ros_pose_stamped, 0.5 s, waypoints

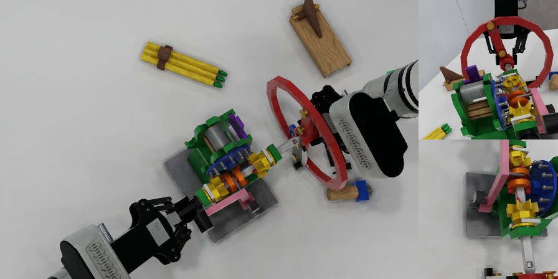R 395 -105 106, 8 42 -90, 86 43 27, 26. L 301 84 100, 50 -72 -48, -86 -43 -26, 16. Camera 165 64 935, 27 -3 -96, -11 -99 0
right_pose: {position: {x: 0.3950, y: -0.1049, z: 0.1062}, orientation: {x: -0.495, y: -0.841, z: -0.206, w: 0.075}}
right_gripper: {position: 0.0260}
left_pose: {position: {x: 0.3015, y: 0.0842, z: 0.0995}, orientation: {x: 0.694, y: -0.507, z: 0.484, w: 0.165}}
left_gripper: {position: 0.0157}

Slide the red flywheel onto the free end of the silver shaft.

right_pose: {position: {x: 0.3904, y: -0.0992, z: 0.1052}, orientation: {x: -0.494, y: -0.841, z: -0.206, w: 0.078}}
right_gripper: {position: 0.0000}
left_pose: {position: {x: 0.3015, y: 0.0841, z: 0.0995}, orientation: {x: 0.694, y: -0.507, z: 0.483, w: 0.164}}
left_gripper: {position: 0.0000}
